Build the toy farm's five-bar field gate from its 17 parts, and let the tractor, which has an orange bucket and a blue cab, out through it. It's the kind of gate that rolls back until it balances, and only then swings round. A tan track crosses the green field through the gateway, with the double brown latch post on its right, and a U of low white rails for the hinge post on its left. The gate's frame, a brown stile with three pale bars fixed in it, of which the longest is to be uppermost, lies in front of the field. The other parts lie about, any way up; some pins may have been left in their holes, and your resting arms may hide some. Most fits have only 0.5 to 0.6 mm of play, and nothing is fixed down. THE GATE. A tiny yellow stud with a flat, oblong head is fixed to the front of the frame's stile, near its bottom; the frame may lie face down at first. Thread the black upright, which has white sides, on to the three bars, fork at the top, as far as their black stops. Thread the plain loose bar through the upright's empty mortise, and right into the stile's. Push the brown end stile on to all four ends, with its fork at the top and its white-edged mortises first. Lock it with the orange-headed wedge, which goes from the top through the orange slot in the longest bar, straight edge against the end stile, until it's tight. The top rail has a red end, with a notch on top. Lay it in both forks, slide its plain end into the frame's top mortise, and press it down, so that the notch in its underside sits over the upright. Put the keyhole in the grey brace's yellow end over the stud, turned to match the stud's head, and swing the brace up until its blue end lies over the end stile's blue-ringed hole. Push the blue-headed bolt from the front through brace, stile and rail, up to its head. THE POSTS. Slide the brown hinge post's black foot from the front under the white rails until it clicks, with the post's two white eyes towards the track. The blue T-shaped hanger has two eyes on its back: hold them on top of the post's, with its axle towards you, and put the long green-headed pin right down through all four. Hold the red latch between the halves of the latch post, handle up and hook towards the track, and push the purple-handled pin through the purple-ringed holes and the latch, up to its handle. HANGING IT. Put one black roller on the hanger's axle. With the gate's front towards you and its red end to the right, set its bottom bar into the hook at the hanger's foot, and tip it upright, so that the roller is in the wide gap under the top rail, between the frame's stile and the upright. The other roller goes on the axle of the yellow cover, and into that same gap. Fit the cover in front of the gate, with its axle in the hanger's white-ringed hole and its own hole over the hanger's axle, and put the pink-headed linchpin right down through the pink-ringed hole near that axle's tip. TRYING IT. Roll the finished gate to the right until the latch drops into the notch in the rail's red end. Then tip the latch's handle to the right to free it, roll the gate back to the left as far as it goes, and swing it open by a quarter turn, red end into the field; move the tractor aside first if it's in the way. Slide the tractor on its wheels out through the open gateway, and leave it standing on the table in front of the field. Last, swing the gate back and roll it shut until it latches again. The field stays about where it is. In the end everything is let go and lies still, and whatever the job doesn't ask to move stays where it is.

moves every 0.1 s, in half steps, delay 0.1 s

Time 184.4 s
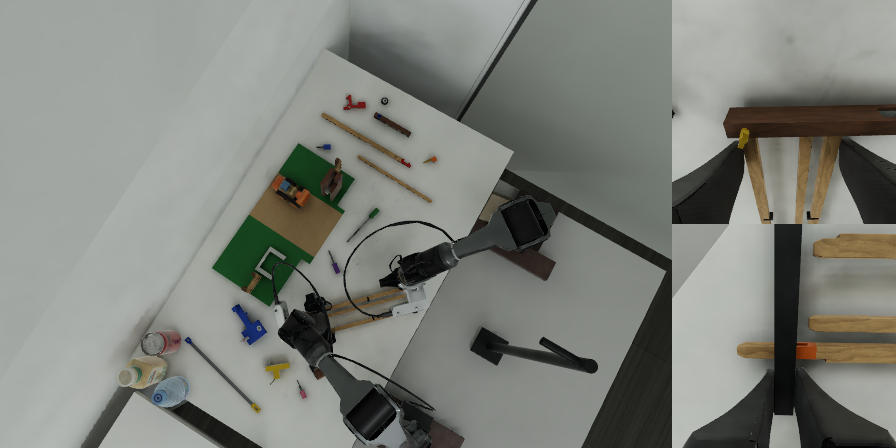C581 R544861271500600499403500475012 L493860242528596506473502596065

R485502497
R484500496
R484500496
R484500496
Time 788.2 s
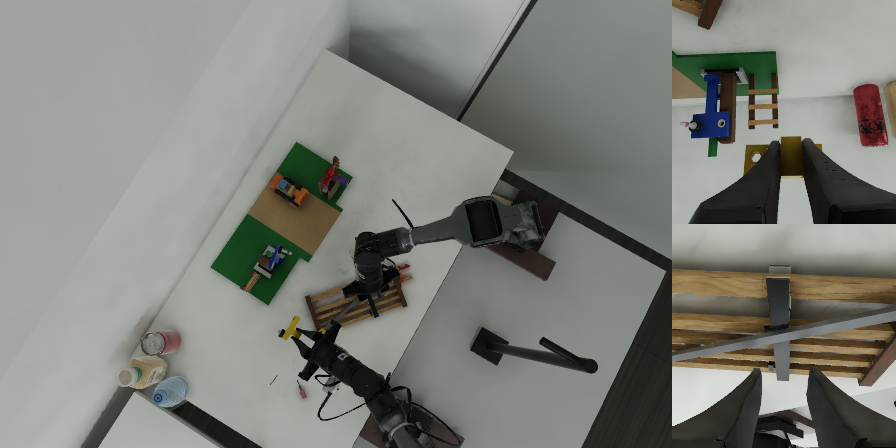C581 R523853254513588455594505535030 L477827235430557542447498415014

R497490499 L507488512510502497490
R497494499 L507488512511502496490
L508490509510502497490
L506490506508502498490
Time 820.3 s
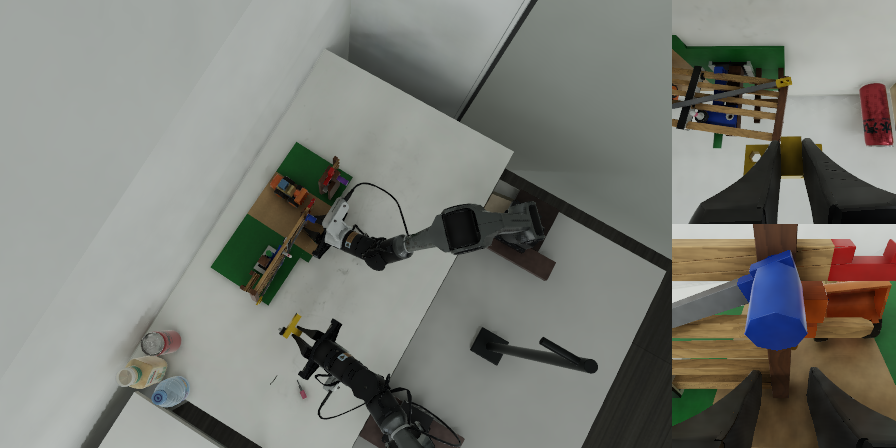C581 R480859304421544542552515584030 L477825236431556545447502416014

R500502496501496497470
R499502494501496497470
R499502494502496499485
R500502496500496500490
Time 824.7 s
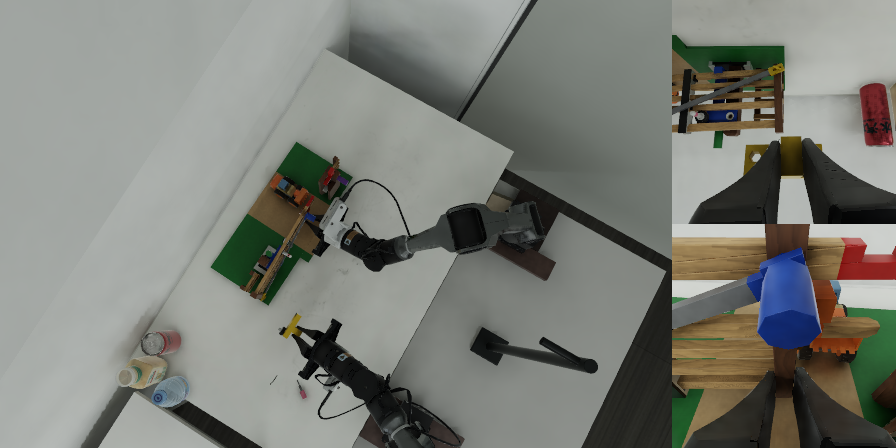C581 R481854306424544549552496585011 L477825236431556545447502416014

L491502556492496495490
L492508570491494493490
L500514579491494489490
L507520582490494487490
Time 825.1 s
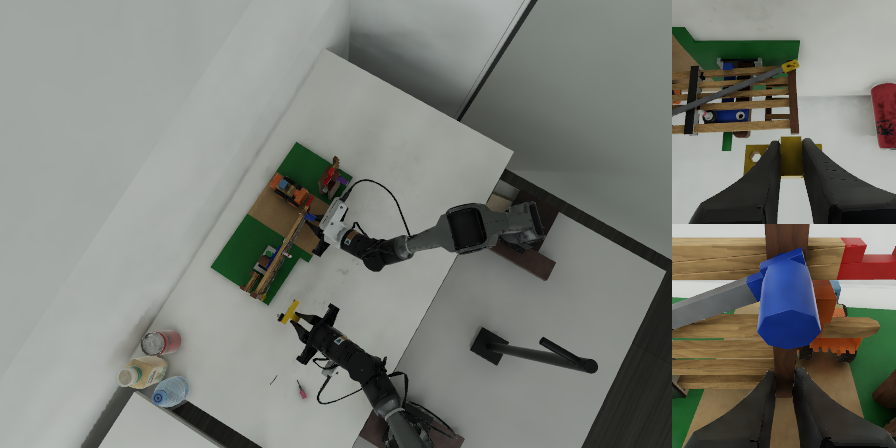C581 R481854306424544549552496585011 L476826245432560543448502415014

L506514554492496491490
L512518551492496491490
L516518551491498493490
L517514548494500494490
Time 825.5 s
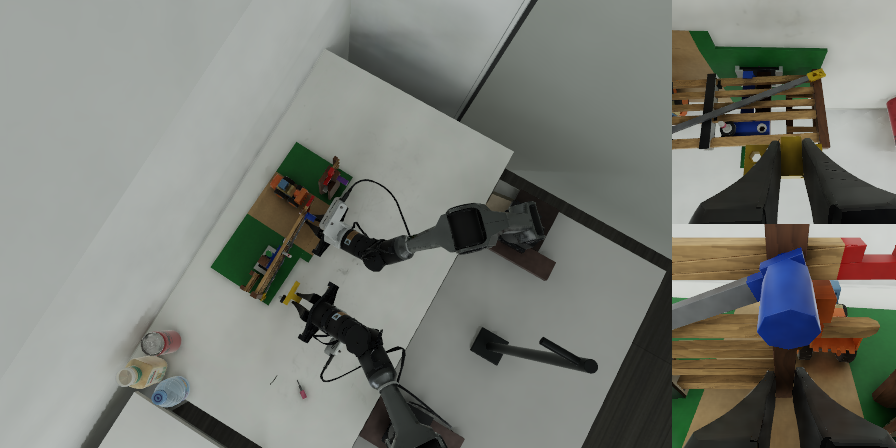C581 R481854306424544549552496585011 L477829256435566538451501413014

L515512542494500494490
L514510536494500494490
L515508533495500496490
L515504529496502498490
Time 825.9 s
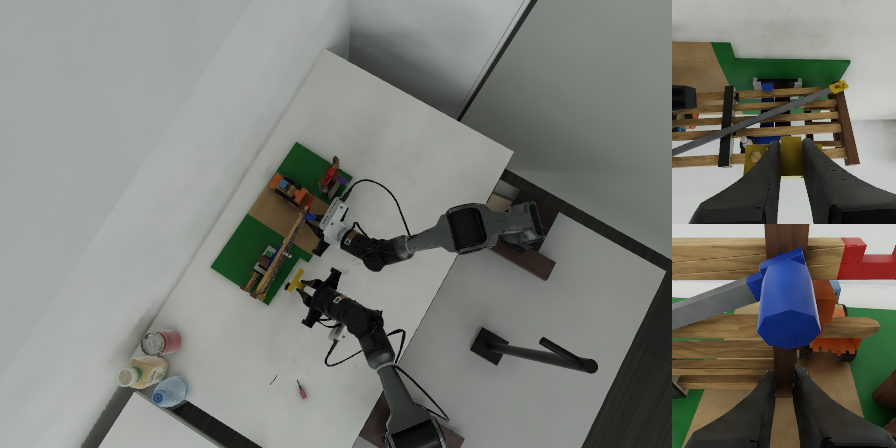C581 R481854306424544549552496585011 L479833263438570535452500413014

L510500522
L503494517499502498490
L496492514
L492490514
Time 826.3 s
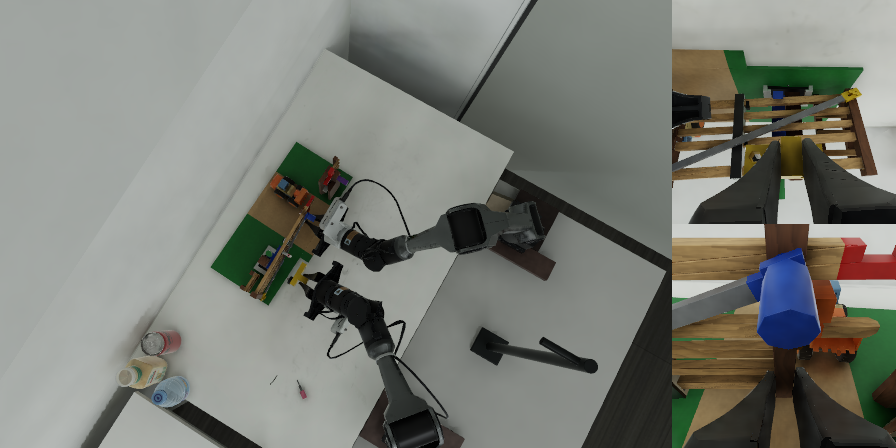C581 R481854306424544549552496585011 L480835266439572534451500413014

L488490512
L487490510
L490488506
L493486504
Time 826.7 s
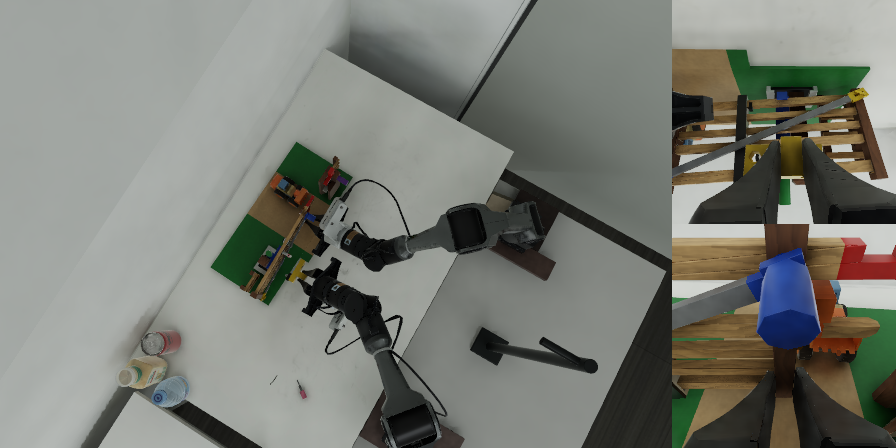C581 R481854306424544549552496585011 L479836268440573533451499413014

L497484502
L498482501
L498482501
L498484501
L498484501
L497486499
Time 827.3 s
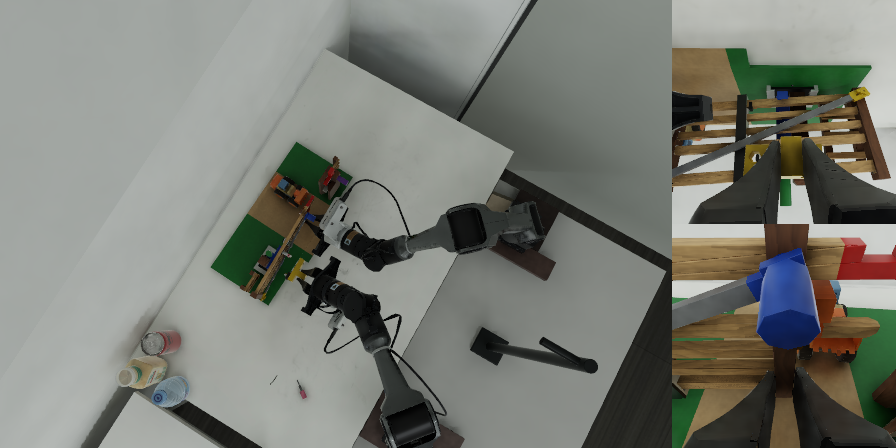C581 R481854306424544549552496585011 L479836269440573533451499413014

L497488499
L498492501
L500496500
hold
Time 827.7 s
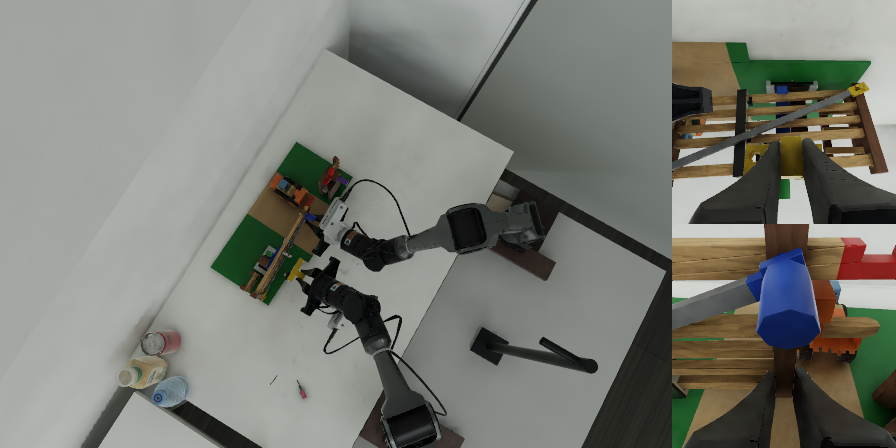C581 R481854306424544549552496585011 L478835269440572534451500413014

hold
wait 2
L496506505
L490510511502504499490
L490512511
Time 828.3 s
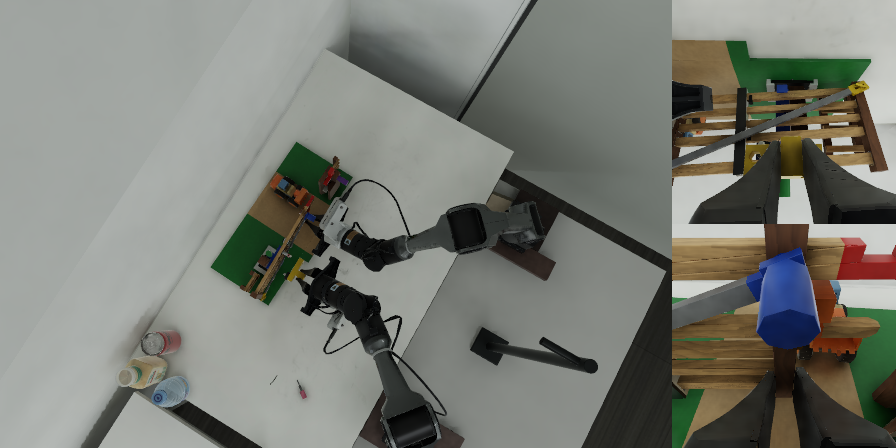C581 R481853306424544549553496585011 L478834269439572534451500413014

L491516512
L492518514
L492518514
L490518515503502498490
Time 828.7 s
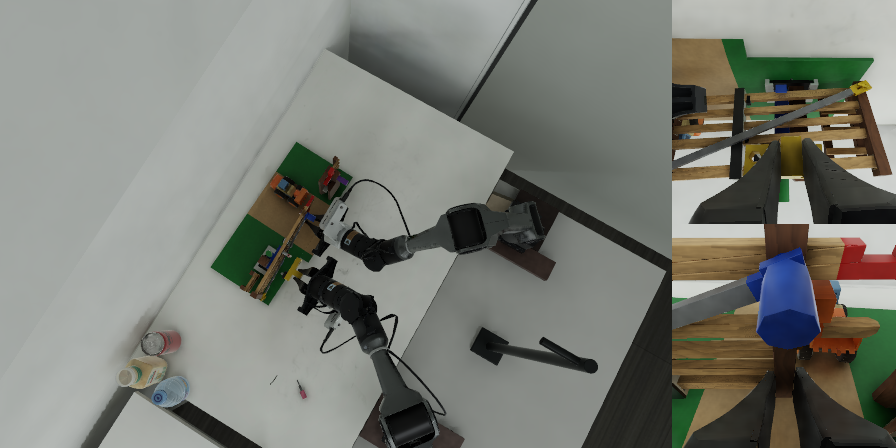C581 R481853306424544549553496585011 L477836269440572534450500413014

L489518516
L492514514
L495510512
L499506510
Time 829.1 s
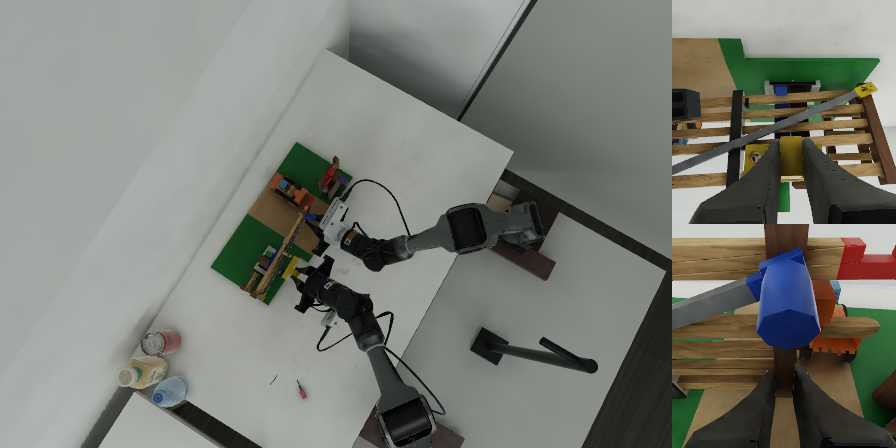C581 R481853306424544549553496585011 L475838270440572535450500413014

L501506509
L501506509
L500506507
L500504507
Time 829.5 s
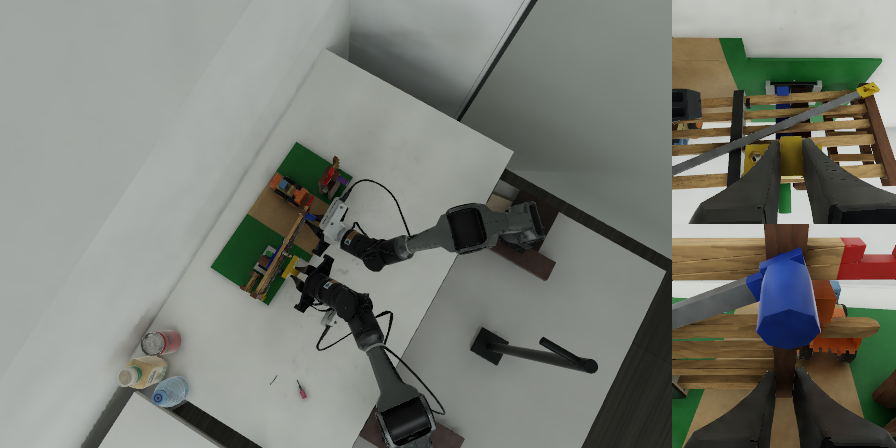C581 R481853306424544549553496585011 L475838271440572535450501413014

L500502504
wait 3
L499502498
L496506498
L496506498
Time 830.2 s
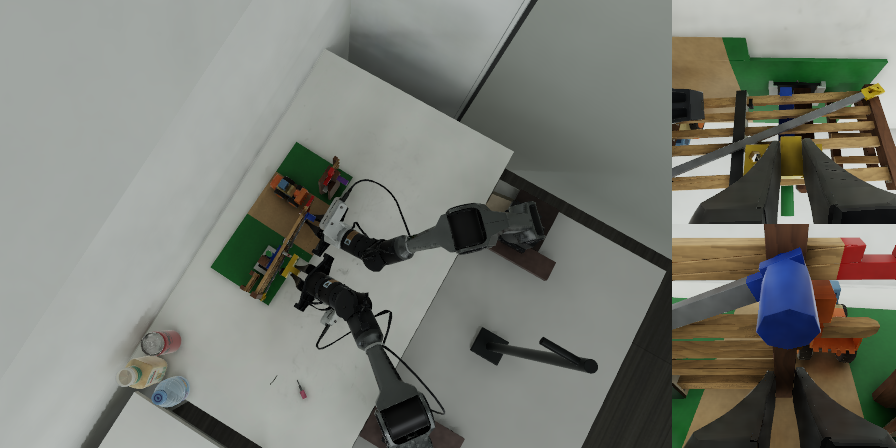C581 R481853306424544549553496585011 L475838271441572536450502414014

L498506497
L501504497
L501504497
L500504496
L501504497
L501502497
L501502497
L501504497
L501502497
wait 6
L500502500
hold
hold
hold
hold
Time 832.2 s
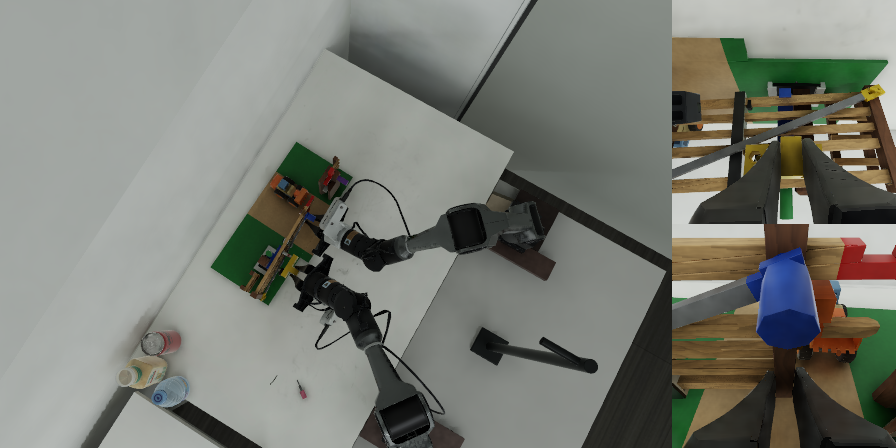C581 R481853306424544549553496585011 L474839271441572536450502414014

hold
L498504501
L499504503
hold
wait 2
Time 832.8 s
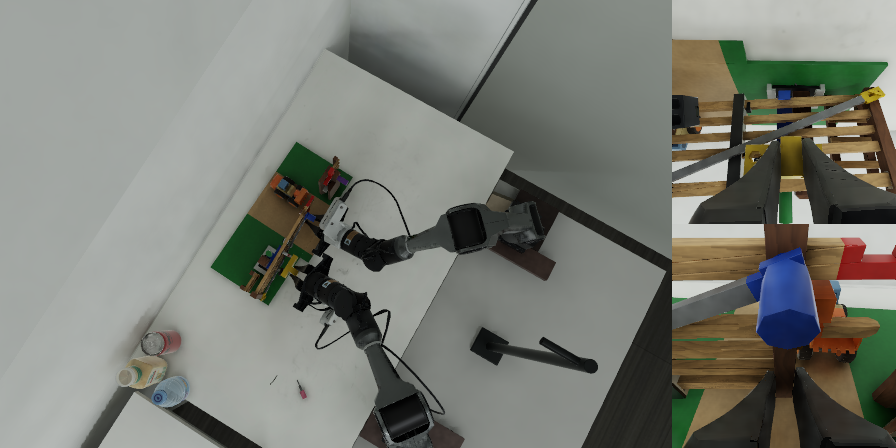C581 R481853306424544549553496585011 L474840271441572535450501413014

hold
hold
hold
L499496503
L498496501
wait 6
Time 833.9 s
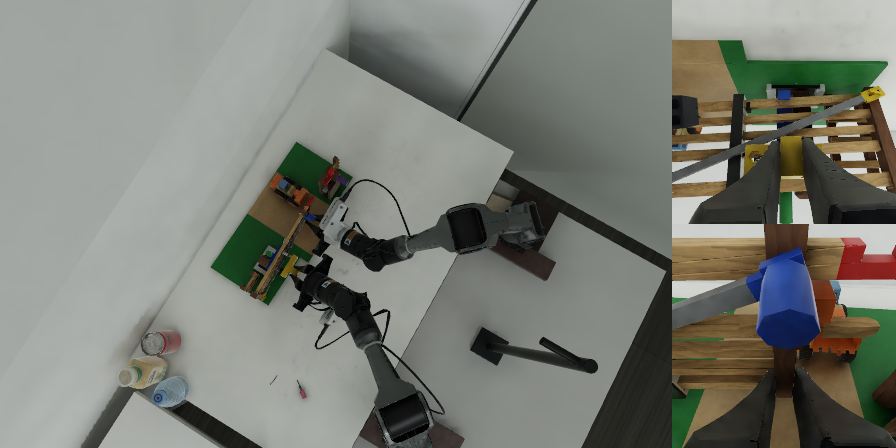C581 R481853306424544549553496585011 L474840271441572536450501414014

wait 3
L499498503
L498498504
L496498505
L493502504
L495504503
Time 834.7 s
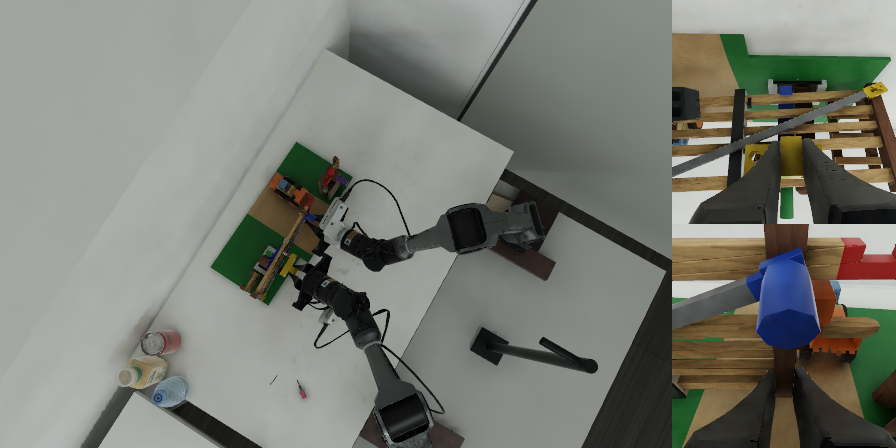C581 R481853306424544549553496585011 L474839272440572536450502414014

L498506501
L500504500
L500504500
L500504500
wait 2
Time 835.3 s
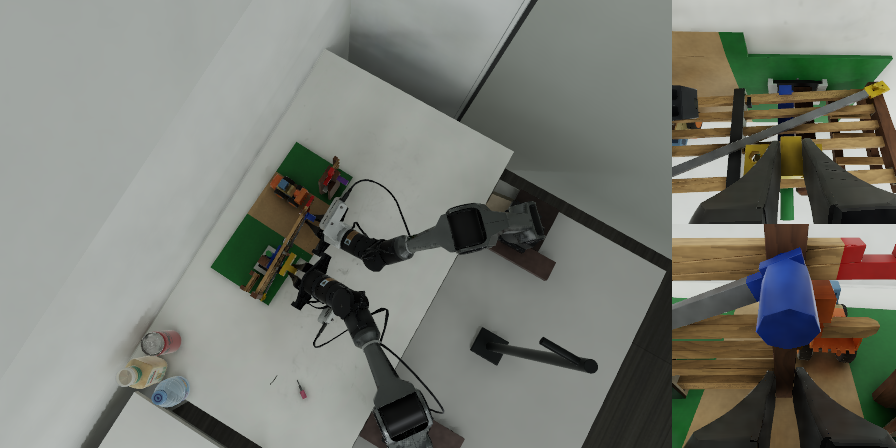C581 R481853306424544549553496585011 L473839272441572536450502414014

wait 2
L498500501
L497500502
L494502501
L492502502
L494502501
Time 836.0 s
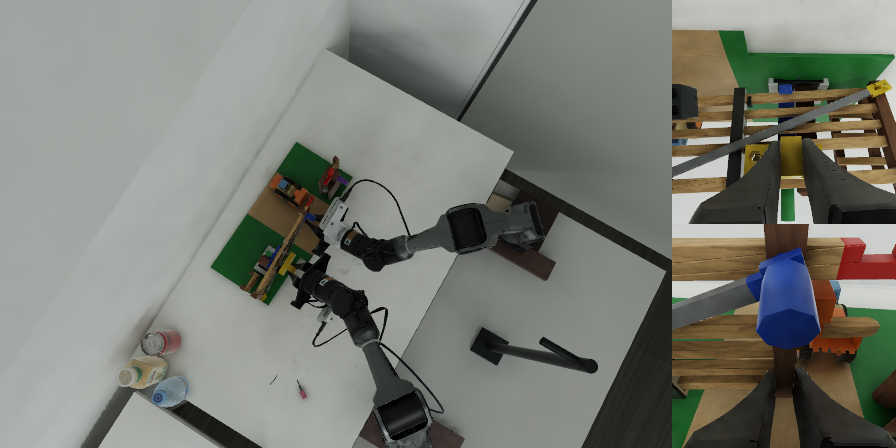C581 R481853306424544549553496585011 L473839273441572536450502414014

hold
hold
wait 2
L497502499500500500509
L494502501
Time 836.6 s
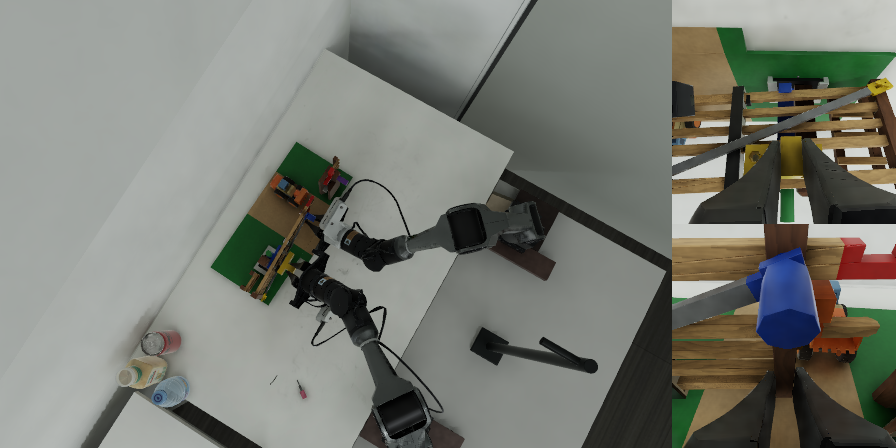C581 R481853306424544549553496585011 L472839273441572536450502414014

L492502502
L491502505
L491502505
L490502503
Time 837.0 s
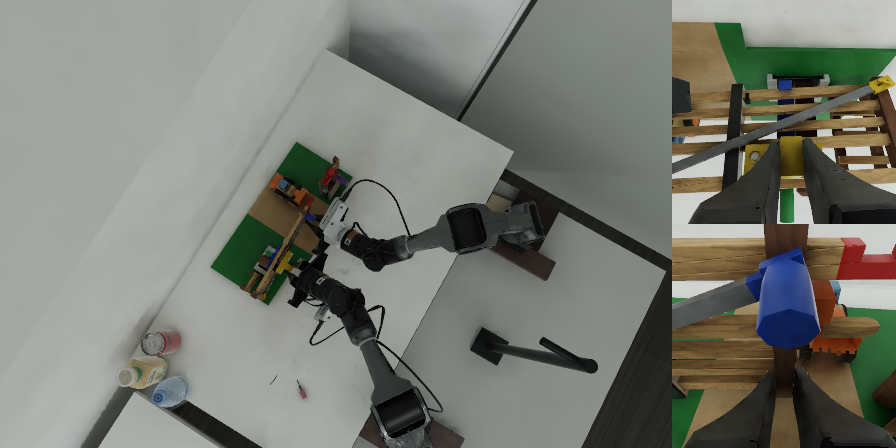C581 R481853306424544549553496585011 L471839274440572536450502414014

L490502503
L489504504
L490504503
L489504502
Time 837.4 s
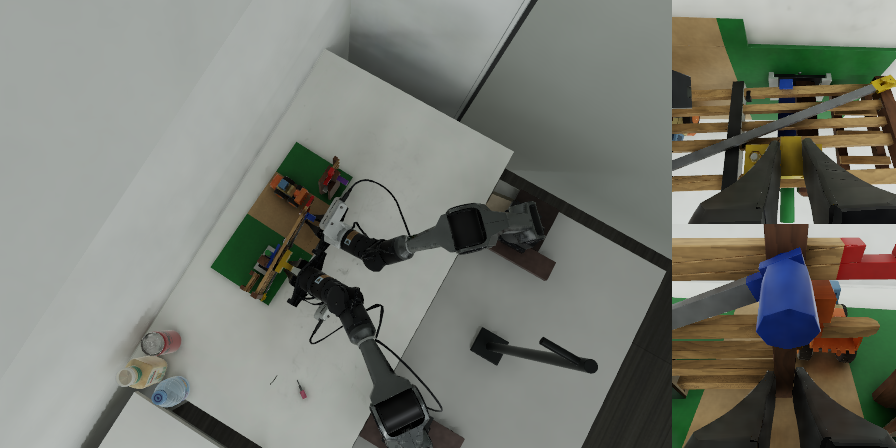C581 R481853306424544549553496585011 L471839274441572536450503413014

L489504502
L489504502
L489504502
L489504502
L489504502
L489504502
L489504502
L489502502
L489504502
L489504502
L489504502
L493504500497500502500
L496506498
L498506497495500503500
L498506497493500504500
L498504497491502505500
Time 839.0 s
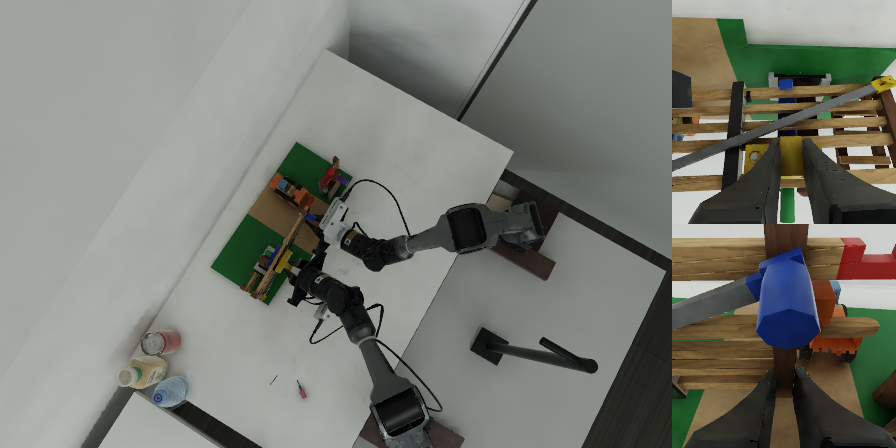C581 R481853306424544549553496585011 L471839274441572536451502413014

L498502497491502505500
L496502498493502504500
L493502500493502504500
L491502501495502503500
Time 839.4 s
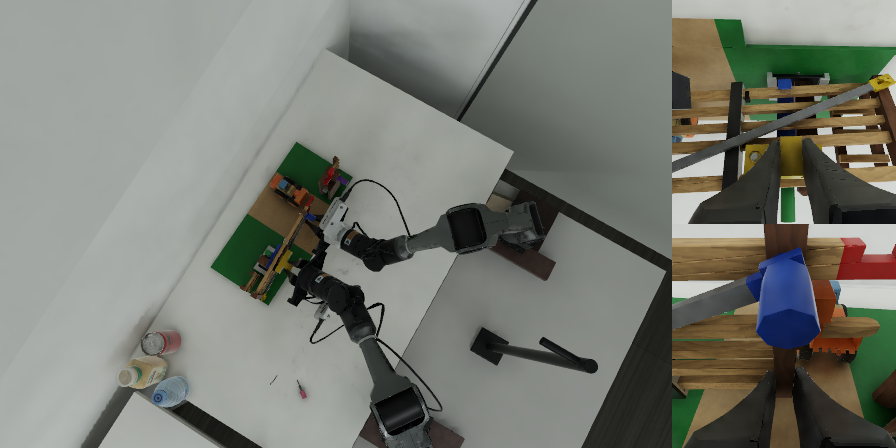C581 R481853306424544549553496585011 L471839274440572534451501413014

L489504502
L489504502
L489504502
L489504502
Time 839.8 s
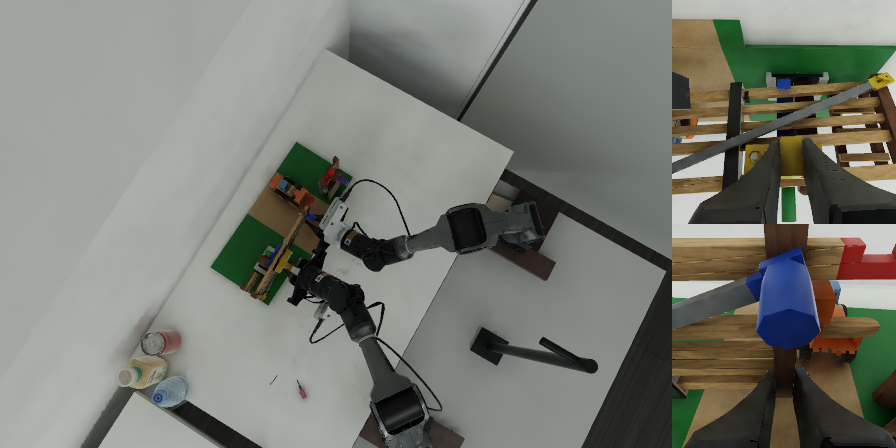C581 R481853306424544549553496585011 L471839274440573534450500413014

L489504502
L489504502
L491504501
L489504502
L489504502
L491504501
L491504501
L489504502
L489504502
L491504501
R497500502500500500509 L491504501
R493500504 L491504501
R495500503 L493504500
R496500500 L493504500
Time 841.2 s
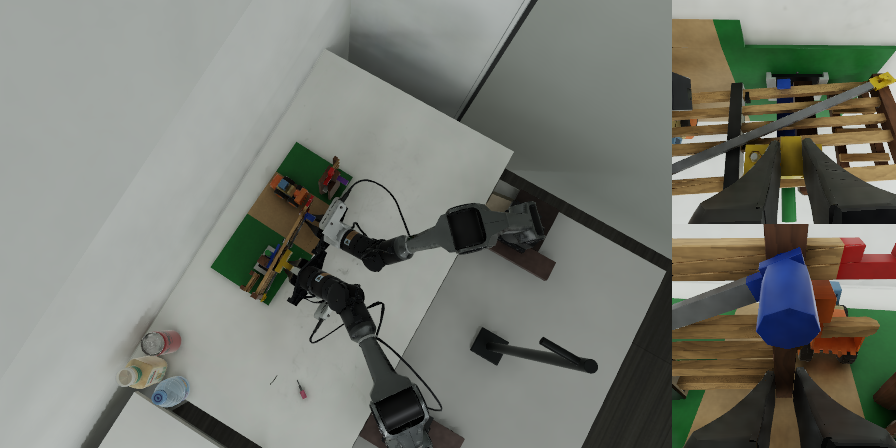C581 R480853306424543549552496585012 L471839274440573534451500413014

L496504500
L496504500
L496504500
L496504500
L496504500
L496504500
L496504500
L496504500
L496504500
L496504500
L496504500
L496504500
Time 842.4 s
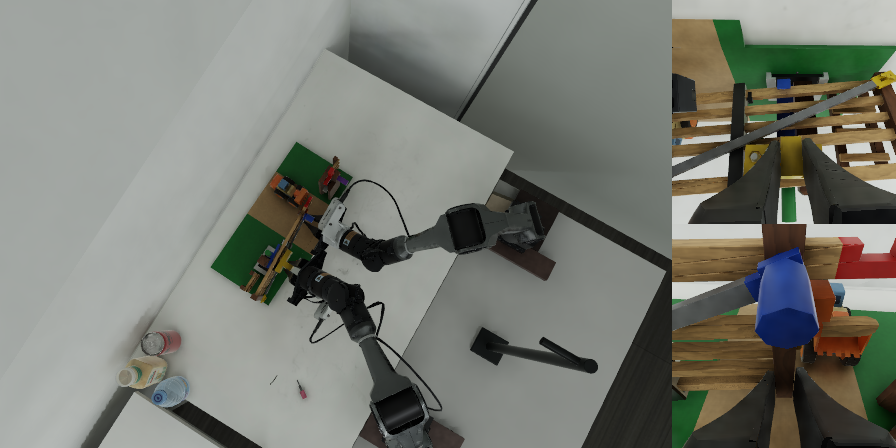C581 R480853306424543548552496585012 L471839274440573534451500413014

L496504500
L496504500
L496504500
L496504500
L496504500
L496504500
L496504500
L496504500499496503500
L495504499503490501500
L495504499503490501500
L495504499500492500500
L494502497
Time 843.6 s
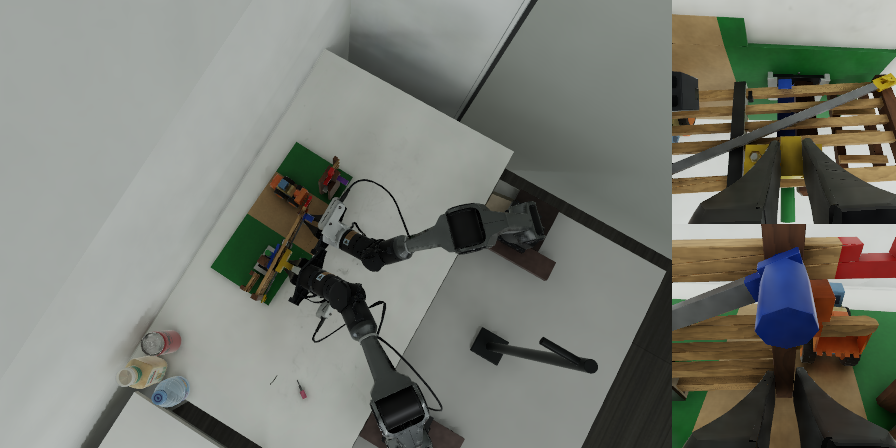C581 R480853306424543548552496585012 L471839274439572533454501411014

L494502497
L494502497
L494502497
L494502497
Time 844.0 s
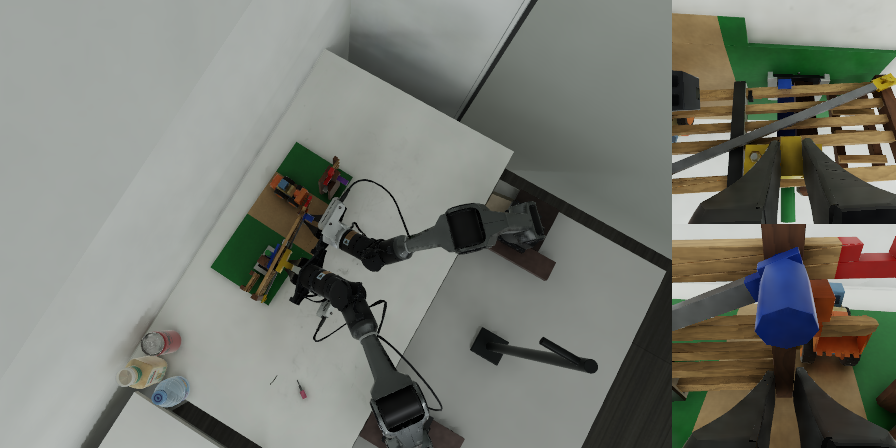C581 R480853306424543548552496585012 L471839275439572532454501411014

L492502495
L494502497
L494502497
L494502497
L494502497
L492502495
L494502497
L494502497
L491502493
L489502490
L491502489
L489502490
L489504490
L489502490
L489502490
L489504490
L491502489
L491502489
L489502490
L489502490
L491502489
L491502489
L489502490
L490502487
L489502486
L488502484
L490502483
L490502483
L490502483
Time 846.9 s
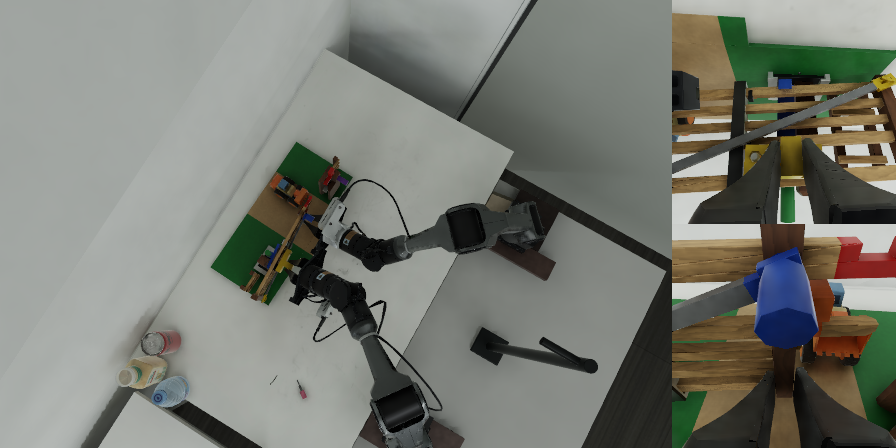C581 R480853306424543548552496585012 L471839275439572533454502411014

L490502483
L490502483
L491502484
L492502486
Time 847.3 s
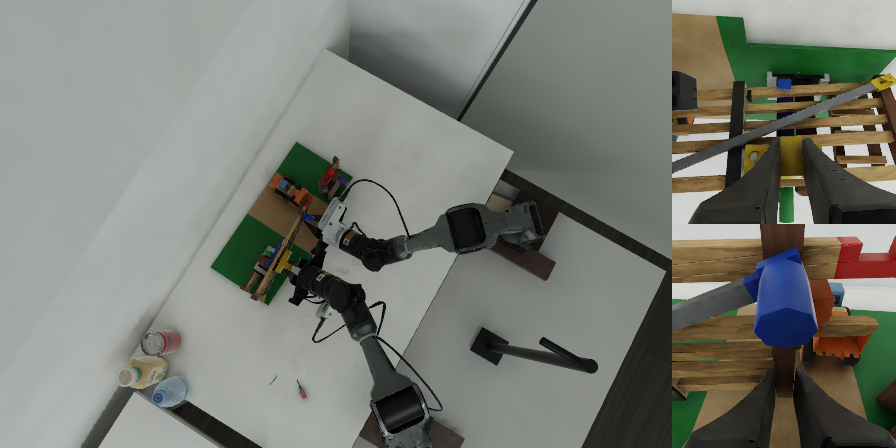C581 R480853306424543548552496585012 L470839274439572533454502411014

L500502493
L501502495
L502500496
L501500495
L501500495
L502500496
L502500496
L502500496
hold
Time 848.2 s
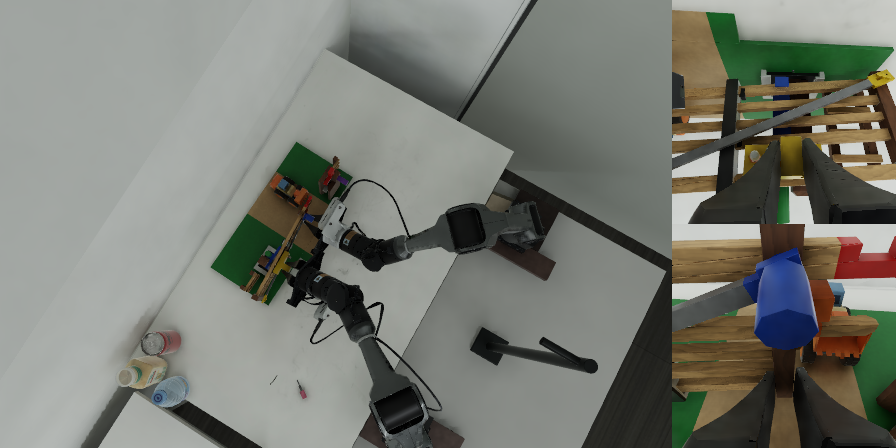C581 R480853306424543548552496585012 L469839273439572533454501411014

hold
hold
hold
hold
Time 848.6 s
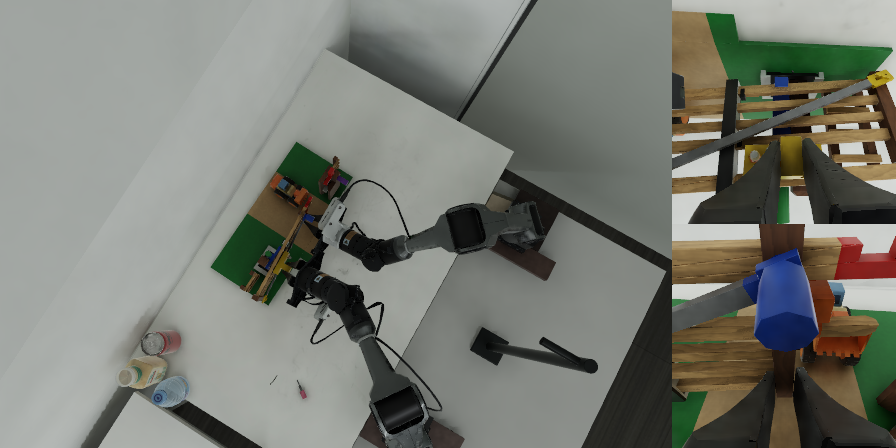C581 R480853306424543548552496585012 L469839273439572533454501411014

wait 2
L497502499
L496502500
L494502501
L490502503
L490502503
L492502502
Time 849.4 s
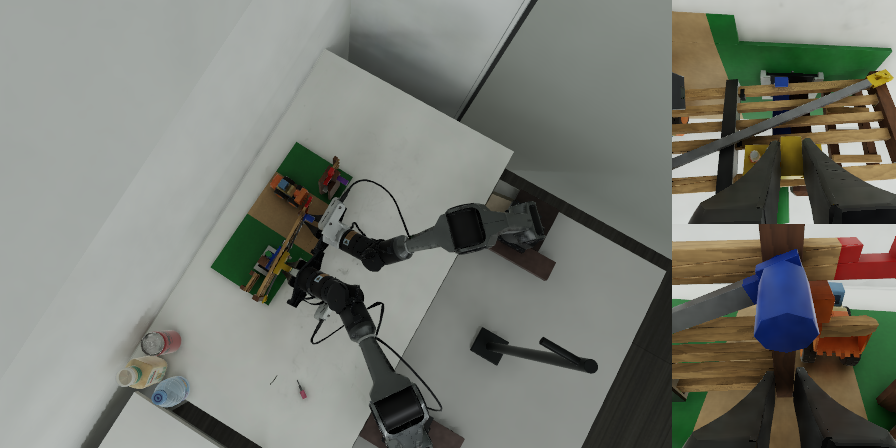C581 R480853306424543548552496585012 L469839273439572532454501411014

L492502502
L490502503
L492502502
L493502504
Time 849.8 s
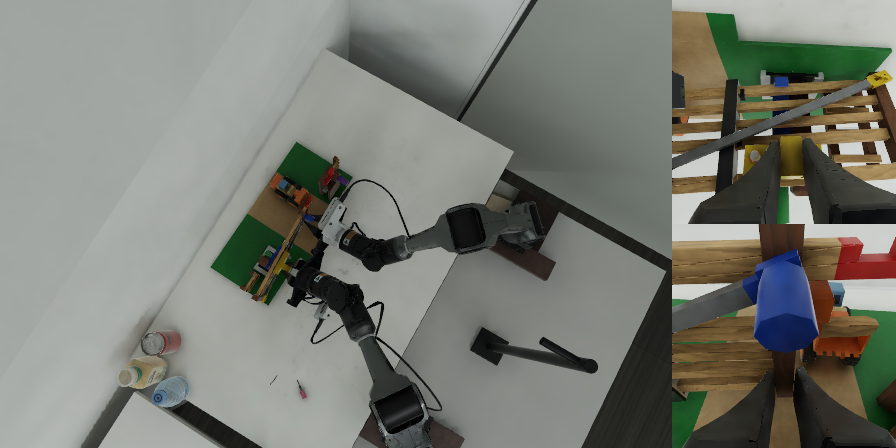C581 R480853306424543548552496585012 L469839273439572532454501411014

L494500501
L494500501
L496500500
L496502500
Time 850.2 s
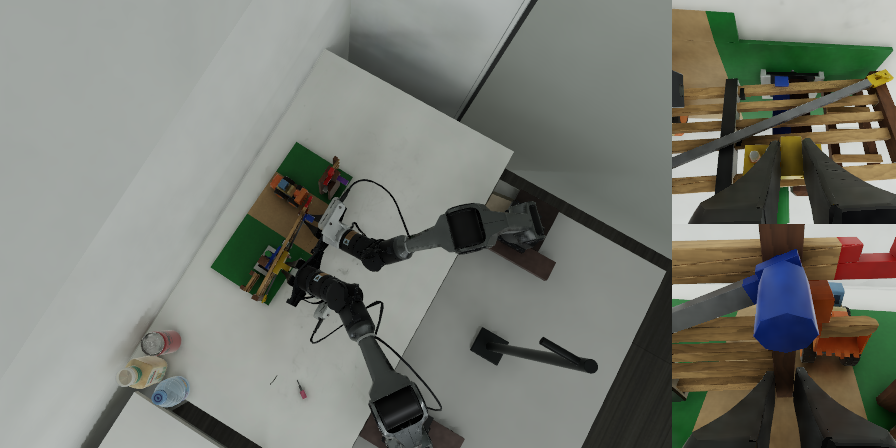C581 R480853306424543548552496585012 L469839274439572532454501411014

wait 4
L498500504502502499500
L498502504502504499500
L497502506
L497502506502504499500
L497502506503504498500
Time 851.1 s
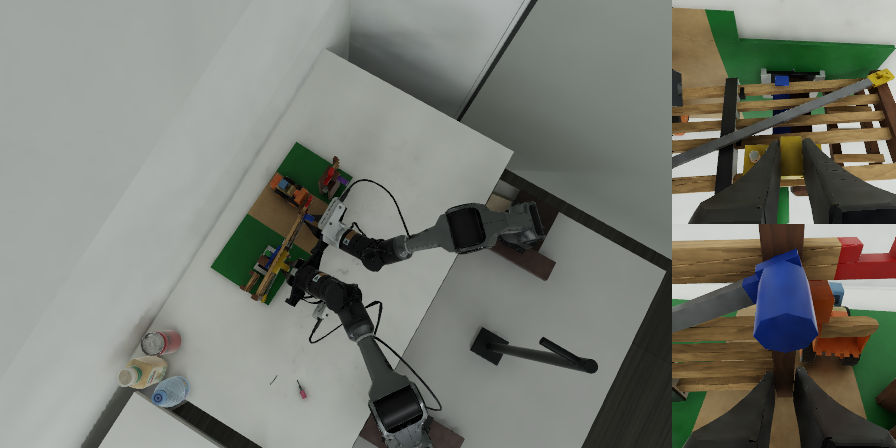C581 R480853306424543548552496585012 L469839274439572533454501411014

L498502508504506500500
L497502506
L499502505
L499502505
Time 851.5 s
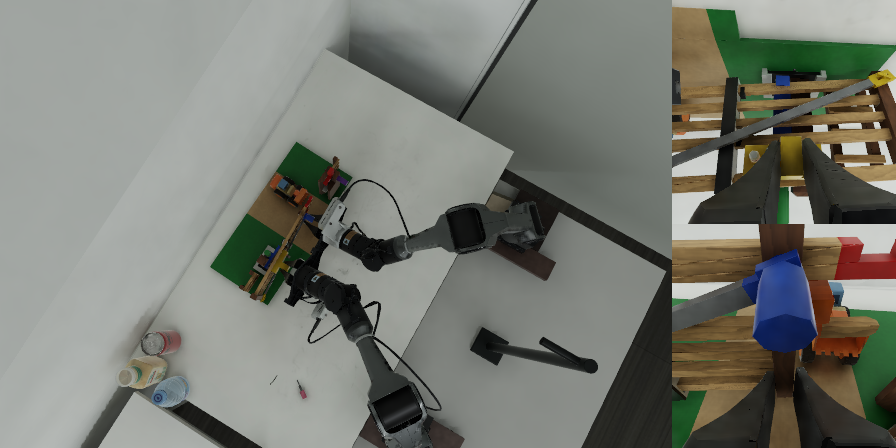C581 R480853306424543548552496585012 L468839274440572534453502412014

L500502504
L500502504
L500502504
L500502504
L500502504
L500502504
L500502504
L500502504
L500502504
L500502504
L504502507
L505502509
L505502509
L505502509
L505502509
L505502509
L505502509
L505502509
L505502509
L505502509
L505502509
L505502509
L505502509
L505502509
L505502509
L507502512
L508502514
L508502514
L507502517
L509502516
L509502516
L509502516
L509502516
L509502516
L509502516
L509502516
L507502517
L509502516
L509502516
L509502516
L505502509502504499490
L501502502
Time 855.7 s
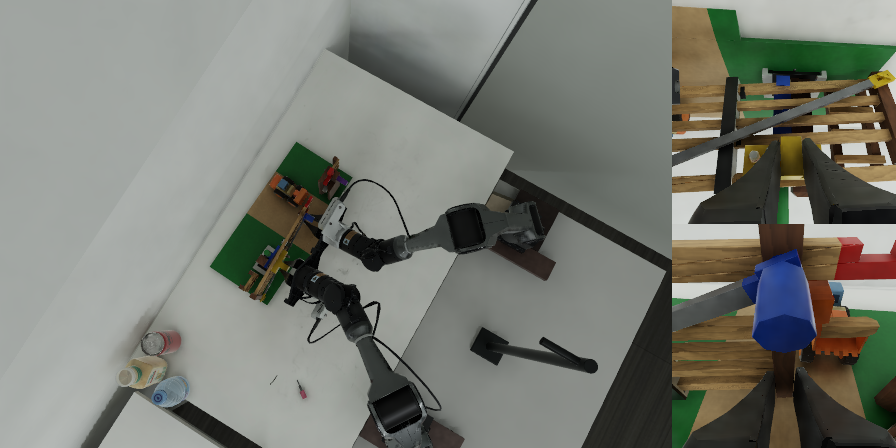C581 R480853306424543548552496585012 L468839274440572534453502412014

hold
hold
L500502500500502500514
L501502502500502500513
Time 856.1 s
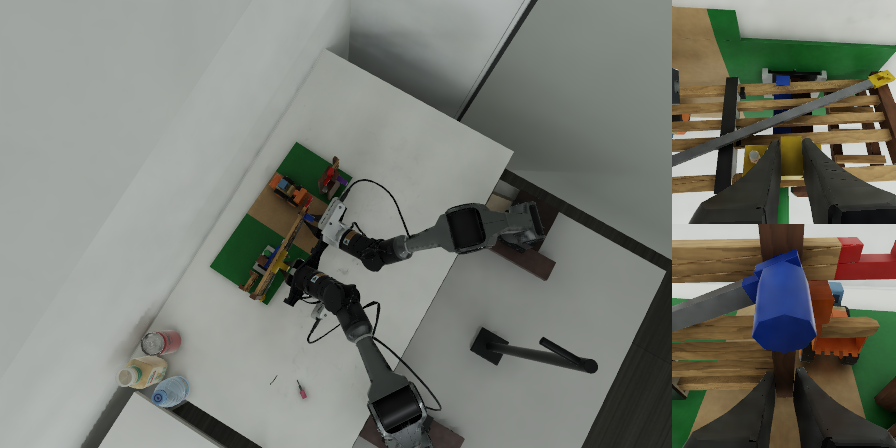C581 R480853306424543548552496585012 L468839274440572534453502412015

L503502501500504500509
L512500509
L511500507
L511500507
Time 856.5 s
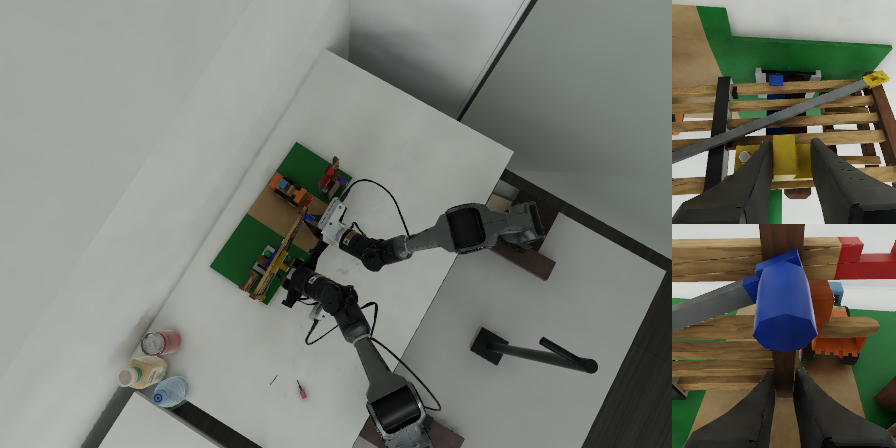C581 R480853306424543548552496585012 L467839273439572533454502411025

L520496502
L526492496500502500500
L527488495
L530486496
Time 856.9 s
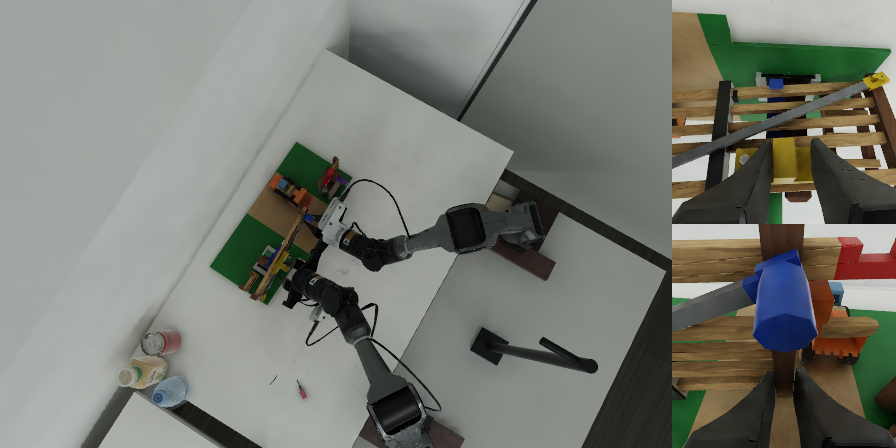C581 R480853306424543548552496585012 L468840272440573533453502412025

L531482498
L531480498
L531478501
L529476502
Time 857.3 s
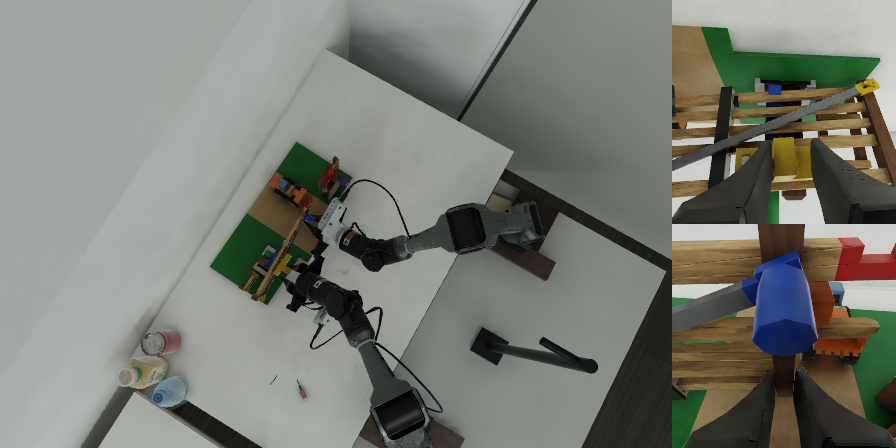C581 R480853306424543548552496585012 L470840270440573533453501412025

L526478505
L524480509
L520482514
L520482518505504501500
